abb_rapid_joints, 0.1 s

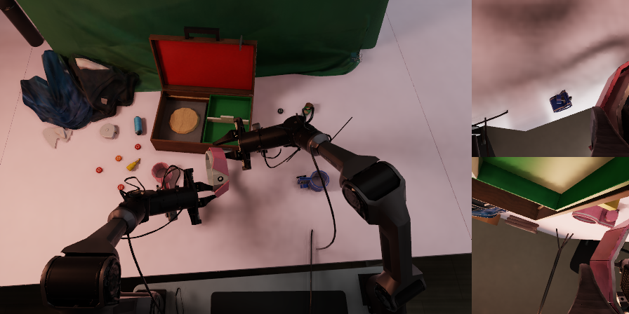R joints 27 127 -88 85 56 42, 386 93 120, 2 92 -40, -94 -11 -31, 29. L joints -1 91 -32 -85 47 -20, 272 116 87, 29 -76 -59, 94 10 33, 13. Camera -2 56 903, 42 -1 -91, -7 -100 -2
T_ROB_R: MoveAbsJ [26.8,127.4,-88.3,85.1,55.7,41.9], vmax, fine, tool0;
T_ROB_R: g_MoveTo 28.8;
T_ROB_L: MoveAbsJ [-1.5,91.3,-31.9,-84.7,47.3,-20.4], vmax, fine, tool0;
T_ROB_L: g_MoveTo 13.1;

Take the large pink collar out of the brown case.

T_ROB_R: MoveAbsJ [26.7,127.5,-88.5,85.6,56.0,41.6], vmax, fine, tool0;
T_ROB_R: g_MoveTo 20.1;
T_ROB_L: g_MoveTo 0.0;
